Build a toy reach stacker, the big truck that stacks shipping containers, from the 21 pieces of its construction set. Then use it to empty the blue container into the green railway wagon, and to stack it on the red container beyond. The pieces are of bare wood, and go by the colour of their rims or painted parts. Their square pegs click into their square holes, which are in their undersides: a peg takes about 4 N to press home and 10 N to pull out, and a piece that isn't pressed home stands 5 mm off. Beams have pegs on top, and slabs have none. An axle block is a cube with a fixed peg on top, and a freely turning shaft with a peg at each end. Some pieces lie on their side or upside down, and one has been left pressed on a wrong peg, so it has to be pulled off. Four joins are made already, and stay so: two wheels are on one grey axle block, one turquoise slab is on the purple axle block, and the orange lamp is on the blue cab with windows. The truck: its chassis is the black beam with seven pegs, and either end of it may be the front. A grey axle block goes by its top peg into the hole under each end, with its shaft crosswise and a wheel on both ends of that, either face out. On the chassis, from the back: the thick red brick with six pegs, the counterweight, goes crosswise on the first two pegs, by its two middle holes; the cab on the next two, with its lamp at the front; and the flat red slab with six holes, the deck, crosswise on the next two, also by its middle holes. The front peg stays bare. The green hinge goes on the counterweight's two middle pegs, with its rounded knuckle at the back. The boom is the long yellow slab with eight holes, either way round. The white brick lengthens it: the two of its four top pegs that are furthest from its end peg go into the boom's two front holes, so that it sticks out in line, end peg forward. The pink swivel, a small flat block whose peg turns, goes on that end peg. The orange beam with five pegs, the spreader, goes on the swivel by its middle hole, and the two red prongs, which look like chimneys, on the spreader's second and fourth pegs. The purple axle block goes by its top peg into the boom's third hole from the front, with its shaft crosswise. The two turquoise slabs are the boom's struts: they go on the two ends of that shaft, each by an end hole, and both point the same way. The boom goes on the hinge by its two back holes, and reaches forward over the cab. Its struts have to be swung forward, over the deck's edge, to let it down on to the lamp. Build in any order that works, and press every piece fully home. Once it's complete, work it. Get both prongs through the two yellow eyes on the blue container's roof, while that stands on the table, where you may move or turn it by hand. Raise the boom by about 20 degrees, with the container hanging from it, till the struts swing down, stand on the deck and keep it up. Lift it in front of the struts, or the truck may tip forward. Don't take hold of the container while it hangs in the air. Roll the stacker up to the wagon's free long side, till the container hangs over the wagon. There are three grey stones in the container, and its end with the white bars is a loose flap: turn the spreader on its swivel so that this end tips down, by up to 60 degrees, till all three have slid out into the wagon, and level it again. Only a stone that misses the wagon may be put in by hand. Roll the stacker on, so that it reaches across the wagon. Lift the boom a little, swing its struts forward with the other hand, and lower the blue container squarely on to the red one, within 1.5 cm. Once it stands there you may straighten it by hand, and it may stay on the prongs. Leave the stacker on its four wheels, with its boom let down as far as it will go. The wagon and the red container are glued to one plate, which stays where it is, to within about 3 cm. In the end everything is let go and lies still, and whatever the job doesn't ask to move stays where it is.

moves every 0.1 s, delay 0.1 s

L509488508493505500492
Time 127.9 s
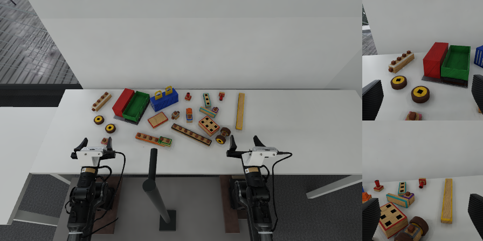C557 R565673343500508600600502500092 L414681342493512599600504507092

L518476516487509500492
L524468524485512501489
L526464529487512501492
L523471527489510501500
L524478528489510501492
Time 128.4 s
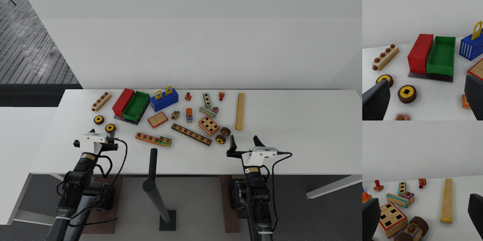C557 R565673343500508600600502500092 L422674350505533594600505493077

L527481530489510501492
L528482532489511501500
L530485533490510501493
L533489532491510501493
L534491532491510500500
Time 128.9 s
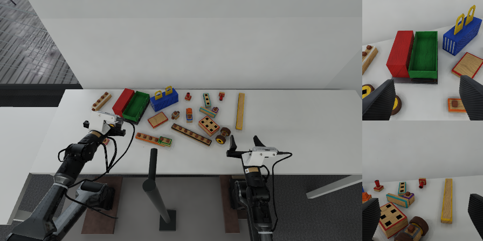C557 R565673343500508600600502500092 L433671362516551585597506478063

L524490522494506500500
L525493521495506501493
L529495522494507500493
L533497526493508501500
L525494518496506500500
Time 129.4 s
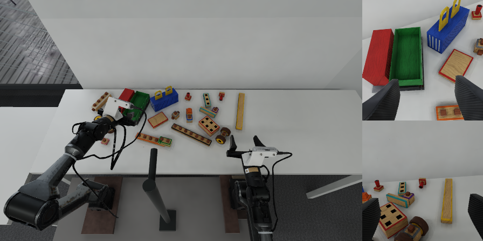C557 R565673343500508600600502500092 L443675373522563575594506468056

L526496516496506500500
L530499517495507500500
L535501520494508501500
L526496513496506500500
L527497511497505499500
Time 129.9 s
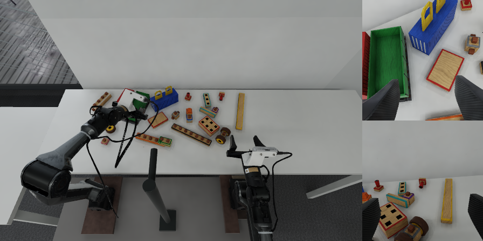C557 R565673343500508600600502500092 L453681381525572565591506459056

L530500512496506500500
L536503514495507500500
L526497509497505500500
L526497507497505499500
L529500507497506500500
